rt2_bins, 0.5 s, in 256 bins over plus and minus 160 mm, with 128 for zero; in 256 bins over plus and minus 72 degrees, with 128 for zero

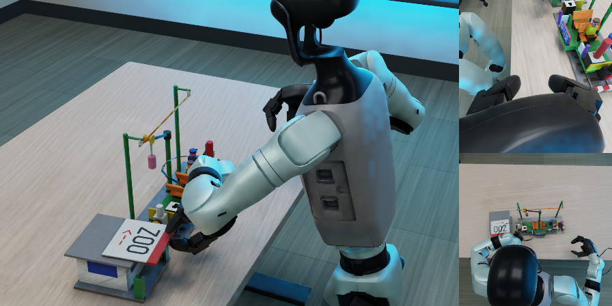R 184 -245 134, 5 77 -63, 100 -6 0, 37, tips -12 59 127, -12 104 125, -47 42 56. L 251 154 81, 56 80 -19, -12 -14 -98, 23, tips 11 64 126, 11 94 129, 46 40 54. Camera -291 1056 861, 37 -79 -50, -91 -42 0

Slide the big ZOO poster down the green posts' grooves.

0 128 128 128 128 128 128 141 128 128 128 128 128 128 128 128 128 134 136 126 128 128 128 174 128 128 128 128 128 128 128 128 128
